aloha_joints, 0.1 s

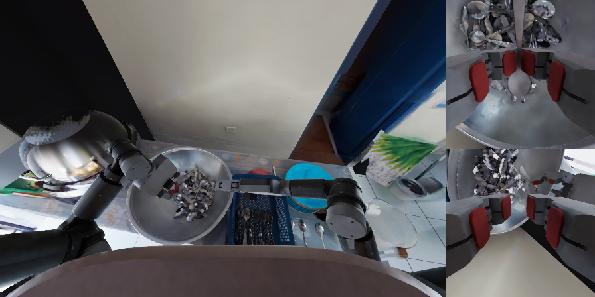R joints -99 105 -146 132 -1 -89 43, 362 9 292, 31 72 -62, -19 68 70, 32. L joints -107 -99 131 -100 -6 109 80, 404 237 150, 12 -13 -98, -79 58 -18, 9. Torso joints 227. Base. Head 0 50. Camera 78 0 892, 63 0 -77, 0 -100 0
[-1.873, -1.733, 2.292, -1.754, -0.104, 1.907, 1.392, 0.08, -1.730, 1.833, -2.541, 2.303, -0.024, -1.549, 0.743, 0.30, 0.227, 0.000, 0.000, 0.000, 0.000, 0.878]

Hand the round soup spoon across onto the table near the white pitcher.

[-1.870, -1.731, 2.295, -1.774, -0.114, 1.897, 1.418, 0.08, -1.730, 1.832, -2.540, 2.303, -0.024, -1.549, 0.743, 0.32, 0.227, 0.000, 0.000, 0.000, 0.000, 0.878]
